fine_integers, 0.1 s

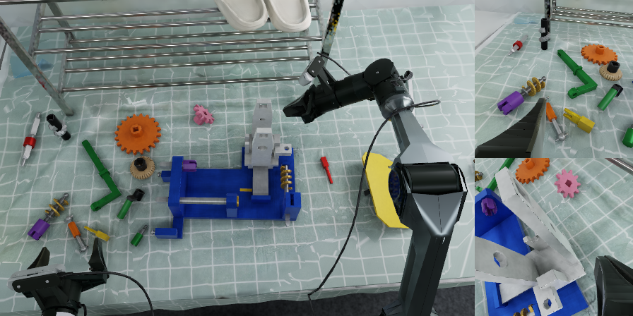R 478 -139 114, 13 74 -66, 81 -46 -36, 0. L 175 314 134, 93 10 -35, 12 -99 4, 95. Camera -8 -1 899, 43 -1 -90, -5 -100 -1
47819,-13910,11424,-21383,-10323,-6322,0,17529,31397,13446,-25488,-1884,-17649,9520

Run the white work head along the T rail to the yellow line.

48581,-12362,8610,-21137,-10057,-6018,0,17535,31391,13465,-25487,-1885,-17657,9520
